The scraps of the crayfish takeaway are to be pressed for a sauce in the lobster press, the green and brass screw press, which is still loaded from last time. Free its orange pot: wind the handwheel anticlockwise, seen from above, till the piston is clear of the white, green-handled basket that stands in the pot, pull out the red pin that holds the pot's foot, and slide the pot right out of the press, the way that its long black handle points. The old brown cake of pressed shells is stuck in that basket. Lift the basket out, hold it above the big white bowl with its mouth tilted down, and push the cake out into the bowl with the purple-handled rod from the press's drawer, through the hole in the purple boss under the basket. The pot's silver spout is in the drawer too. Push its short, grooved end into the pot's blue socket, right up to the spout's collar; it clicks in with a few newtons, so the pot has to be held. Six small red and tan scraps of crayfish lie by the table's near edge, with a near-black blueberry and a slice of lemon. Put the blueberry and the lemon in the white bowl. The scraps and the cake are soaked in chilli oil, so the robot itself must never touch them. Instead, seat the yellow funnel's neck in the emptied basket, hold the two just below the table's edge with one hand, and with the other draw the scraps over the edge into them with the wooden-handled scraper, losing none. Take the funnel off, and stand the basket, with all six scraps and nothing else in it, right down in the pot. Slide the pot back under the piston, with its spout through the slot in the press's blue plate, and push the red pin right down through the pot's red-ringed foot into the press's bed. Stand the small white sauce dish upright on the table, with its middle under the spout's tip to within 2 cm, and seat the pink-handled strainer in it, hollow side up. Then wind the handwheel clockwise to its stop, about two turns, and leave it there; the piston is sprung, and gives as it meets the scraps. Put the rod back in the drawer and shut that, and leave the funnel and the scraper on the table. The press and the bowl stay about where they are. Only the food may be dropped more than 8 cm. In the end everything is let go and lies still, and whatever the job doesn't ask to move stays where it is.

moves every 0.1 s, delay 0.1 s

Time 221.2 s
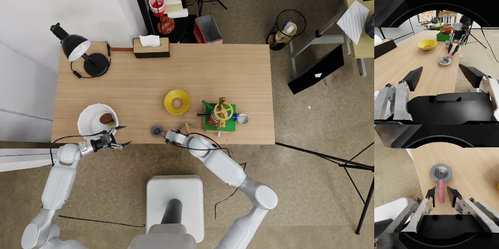C583 R466776275437575522535502594030e582706200 L422751275586537536540498408089e342710160

R496506502500500499470
R498502500500500499470
R500501500500500500480
R500501500500500500489
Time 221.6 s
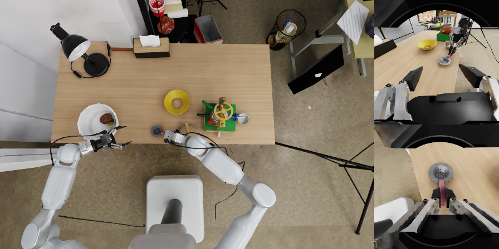C583 R465777276438575522535501594012e581704202 L422751275586537536540498408089e342710160

R500501499500500500489
R500501499500500500489
R500492499
R500483499
R499475501e502478503
R498473502e502473504
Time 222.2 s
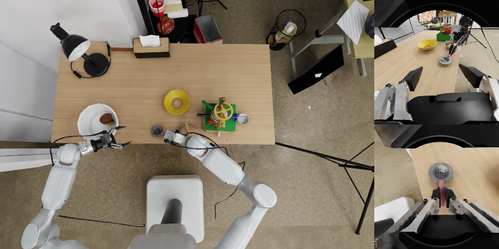C583 R465772275438575522536503593012e581702202 L422751275586537536540498408089e342710160

R501484502
R501495501
hold
hold
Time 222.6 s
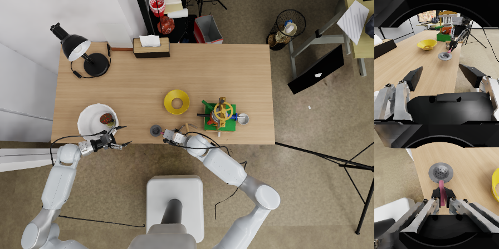C583 R465769276438575522535502593012e583697202 L422751275586537536540498408089e342710160

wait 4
R511492494500501500490
R523485487500502500490
R529481485500503500490
R516486490e515480487
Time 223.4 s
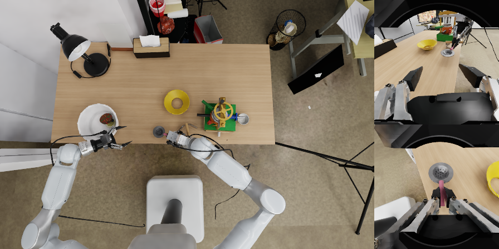C583 R473765272439576524538502592012e588694197 L422751275586537536540498408089e342710160

R515486489501501500490e514477487
R524486486501502499490
R530483484
R517489489
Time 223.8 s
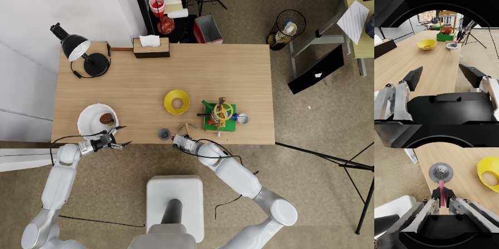C583 R482759267440575526541501591012e595687190 L422751275586537536540498408089e342710160

R518490490500501500490e512484483
R525488488500502500490e515482477
R533486488500503500490
R532488489500503500490
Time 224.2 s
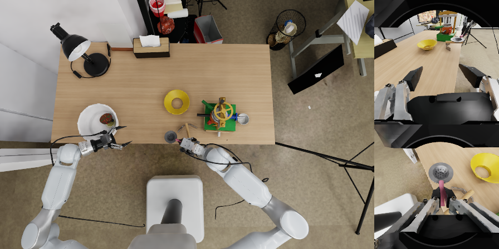C583 R491754263440575528543502590012e601683180 L422751275586537536540498408089e342710160

R534491491
R533492493500502500490
R534494497500503500490
R535497498500503500490e509494476
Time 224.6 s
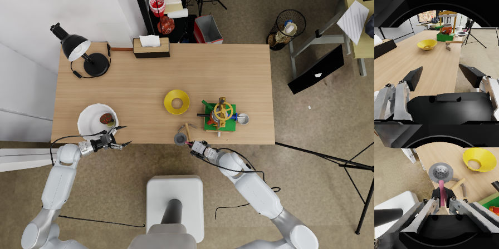C583 R505751260441575530546501589012e606682169 L422751275586537536540498408089e342710160

R537498500e508495476
R524499501
R524499503500503500490
R530499501
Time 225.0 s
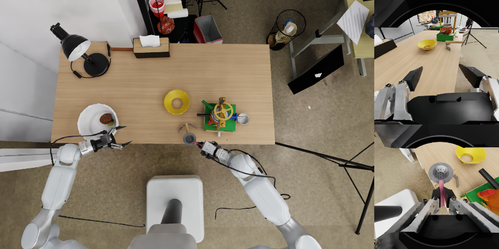C583 R515750260441575531548502588012e609681161 L422751275586537536540498408089e342710160

R540500503500503500490
R526500503
R525500502500503500490
R530499501
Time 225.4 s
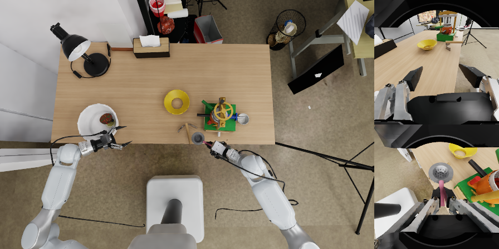C583 R527750261442575533551502586012e611682155 L422751275586537536540498408089e342710160

R540500503500503499490
R526500503
R525499502500502500490
R530499501500502500490
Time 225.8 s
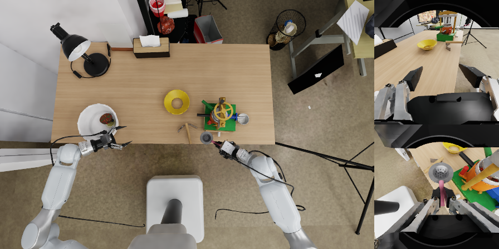C583 R538750261443575534553501585012e612683150 L422751275586537536540498408089e342710160

R541500503500504500490
R526500502
R526500502500502500490
R530500501499502500490
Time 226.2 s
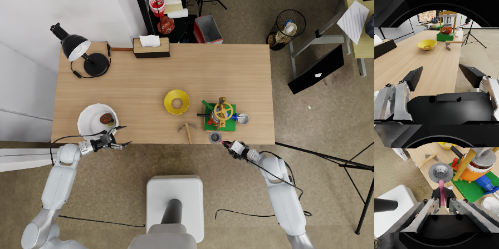C583 R550749262444575536555501584012e612683146 L422751275586537536540498408089e342710160

R541500503499504500490
R526500502
R526500503
R531501502500502500490
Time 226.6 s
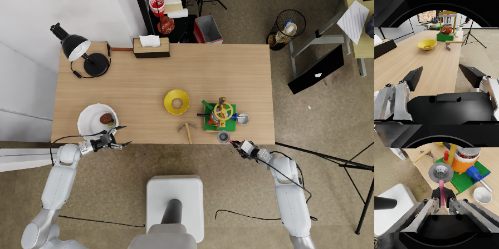C583 R561749262445575536557502582012e612684144 L422751275586537536540498408089e342710160

R541502505500504499490
R525502502
R524503505500502500490
R529506507500502500490
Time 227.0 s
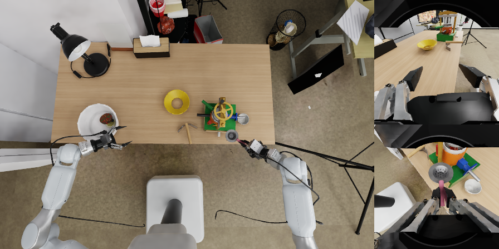C583 R572750264446575539560501580012e612684144 L422751275586537536540498408089e342710160

R537509509499504500490
R535513511499503500490
R533514513499503500490
R533516513499503500490
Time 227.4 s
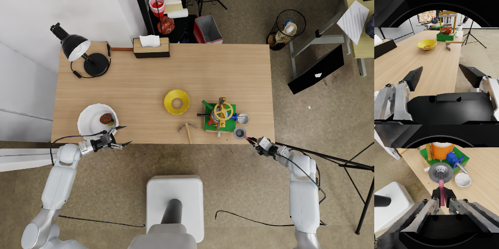C583 R586753269448575541563501578012e612684149 L422751275586537536540498408089e342710160

R532517515499504500490
R531519517499504500490e496507522
R528519516499503499490e495509522
R520513511
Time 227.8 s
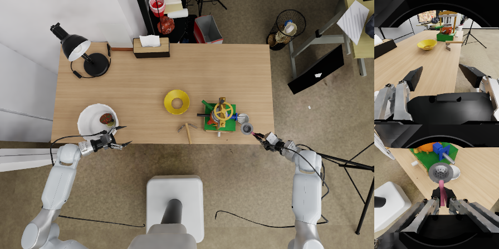C583 R597759275450575543566501575012e610684156 L422751275586537536540498408089e342710160

R516511508499502500490
R515509509
R514510508
R513509506500502500490
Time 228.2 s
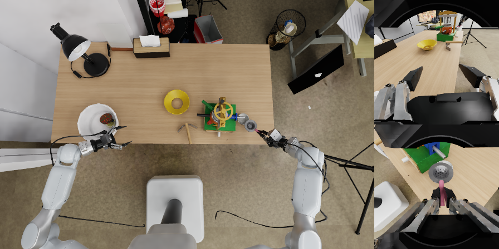C583 R603762279450575544567501574012e609686162 L422751275586537536540498408089e342710160

R510508504
R508507503
R506506503
R506506502
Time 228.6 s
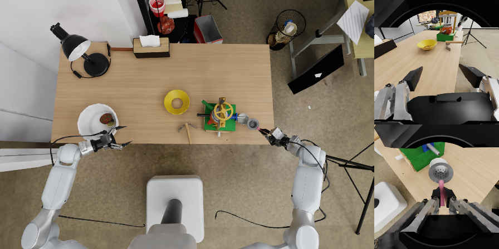C583 R606764281451575545568501573012e608687166 L422751275586537536540498408089e342710160

R506506503499501500490
R505505503
R503504501
R502503499
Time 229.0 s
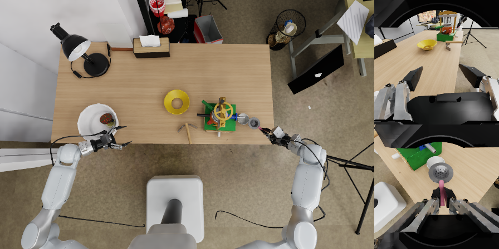C583 R608766282452575545569501573012e607688168 L422751275586537536540498408089e342710160

R500502499
R499502499
R499502499
R499502499
